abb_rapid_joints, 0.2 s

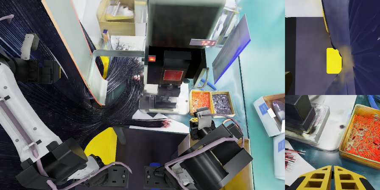R joints -54 90 18 4 -48 -60, 231 -240 70, 75 24 -62, 28 -96 -2, 1. L joints 40 89 109 -88 18 37, 273 295 385, 47 0 -88, -2 -100 0, 94. Camera -26 -29 898, 41 2 -91, 3 -100 0
T_ROB_R: MoveAbsJ [-54.1,90.1,17.6,4.2,-47.8,-60.3], vmax, fine, tool0;
T_ROB_R: g_MoveTo 1.4;
T_ROB_L: MoveAbsJ [39.6,88.7,109.5,-88.5,18.0,37.4], vmax, fine, tool0;
T_ROB_L: g_MoveTo 94.0;

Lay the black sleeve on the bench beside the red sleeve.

T_ROB_R: MoveAbsJ [-56.3,98.1,21.5,6.2,-43.5,-60.8], vmax, fine, tool0;
T_ROB_R: g_MoveTo 0.0;
